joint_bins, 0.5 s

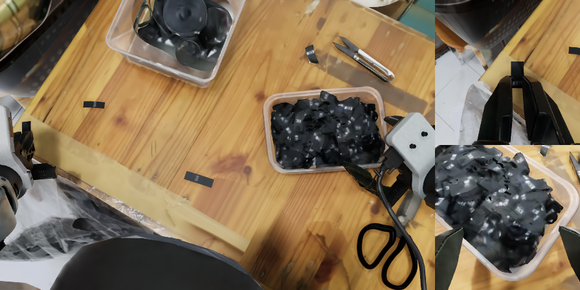R joints -30 -35 -2 15 -2 16 70, 316 -168 50, 39 65 -65, 86 -51 0, 82. L joints -48 103 -108 -35 -97 -40 37, 202 296 49, 66 25 -71, 35 -94 0, 9. Camera 115 -4 723, 21 6 -98, 26 -97 0

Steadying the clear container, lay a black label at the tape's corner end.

129 124 127 115 131 140 130 255 135 108 125 146 128 117 128 0
